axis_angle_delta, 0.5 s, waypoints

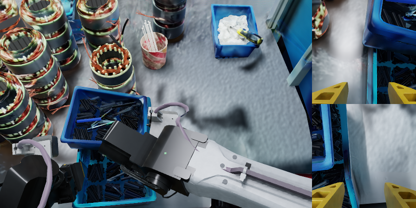R 185 -37 141, 43 -2 -90, -11 -99 -3, 42. L 168 173 131, 67 -10 -73, 5 -98 19, 42. Camera -15 -21 715, 50 -2 -86, -4 -100 0

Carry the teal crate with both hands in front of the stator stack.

right position: -0.6 -2.9 9.6; rotation: 0.63 -0.08 0.77 6.9; gripper: 4.2
left position: 0.0 2.7 7.1; rotation: 0.77 -0.36 -0.53 7.9; gripper: 4.2
